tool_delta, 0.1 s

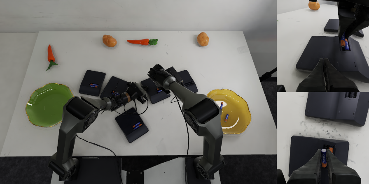R 134 801 395, 24 95 21, 53 5 -85, 9. L 45 830 391, 75 37 55, 59 -1 -81, 0. Camera 857, 0 91 41, 100 0 0

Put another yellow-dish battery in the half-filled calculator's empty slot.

R496502510500501499491 L483500500500494500500
